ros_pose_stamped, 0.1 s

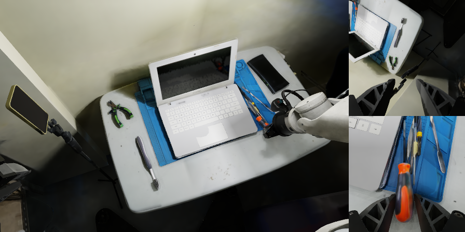R 347 -407 19, 29 9 -95, 30 -95 0, 28. L 300 268 352, 32 -33 -89, -46 77 -45, 34. Camera 116 6 860, 40 -12 -91, -28 -96 0
right_pose: {position: {x: 0.3471, y: -0.4073, z: 0.0187}, orientation: {x: -0.976, y: -0.149, z: -0.155, w: 0.025}}
right_gripper: {position: 0.0276}
left_pose: {position: {x: 0.2996, y: 0.2676, z: 0.3516}, orientation: {x: -0.270, y: 0.933, z: -0.209, w: 0.113}}
left_gripper: {position: 0.0340}

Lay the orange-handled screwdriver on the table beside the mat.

right_pose: {position: {x: 0.3496, y: -0.4076, z: 0.0205}, orientation: {x: -0.976, y: -0.149, z: -0.156, w: 0.025}}
right_gripper: {position: 0.0000}
left_pose: {position: {x: 0.2997, y: 0.2677, z: 0.3515}, orientation: {x: -0.271, y: 0.933, z: -0.209, w: 0.113}}
left_gripper: {position: 0.0346}
